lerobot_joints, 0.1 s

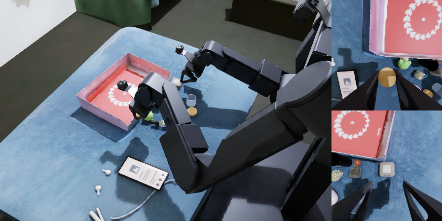R joints -11 1 8 -98 -2 -2 78, 454 -153 64, 51 6 -86, 11 -99 -1, 68. L joints 36 -16 -44 87 25 40 -89, 498 134 90, 30 0 -95, -1 -100 0, 36. Camera 75 741 928, 31 -59 -74, -88 -47 0
{"right_j1.pos": -11.1, "right_j2.pos": 0.9, "right_j3.pos": 7.7, "right_j4.pos": -98.4, "right_j5.pos": -2.0, "right_j6.pos": -2.1, "right_j7.pos": 78.4, "right_grip.pos": 68, "left_j1.pos": 35.7, "left_j2.pos": -16.4, "left_j3.pos": -43.9, "left_j4.pos": 87.0, "left_j5.pos": 24.6, "left_j6.pos": 40.0, "left_j7.pos": -89.1, "left_grip.pos": 36}

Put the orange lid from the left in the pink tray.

{"right_j1.pos": -11.1, "right_j2.pos": 0.9, "right_j3.pos": 7.7, "right_j4.pos": -98.4, "right_j5.pos": -2.0, "right_j6.pos": -2.1, "right_j7.pos": 78.4, "right_grip.pos": 69, "left_j1.pos": 44.4, "left_j2.pos": -8.3, "left_j3.pos": -47.3, "left_j4.pos": 69.0, "left_j5.pos": 21.9, "left_j6.pos": 45.4, "left_j7.pos": -84.0, "left_grip.pos": 26}
